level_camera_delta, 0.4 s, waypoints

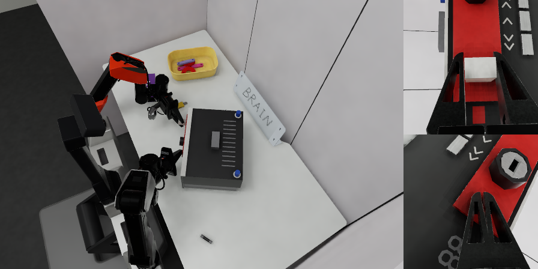R -86 1056 534, 51 40 76, -14 -83 53, 0. L -85 1055 682, 54 8 -84, -14 99 0, 24. Camera 1157, 0 86 51, 100 0 0

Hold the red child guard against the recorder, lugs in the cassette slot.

R505499499501503499500 L502500500500499500520
